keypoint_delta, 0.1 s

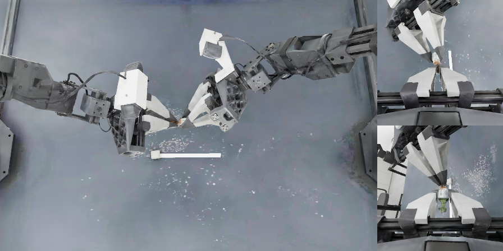R 1 689 223, -78 48 -40, -2 62 78, 20. L -48 688 217, 81 59 -2, -1 -3 -100, 5. Camera 788, -1 96 29, 100 1 0

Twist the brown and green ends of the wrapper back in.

R499503504499495500499491487 L500500500499501509499500500
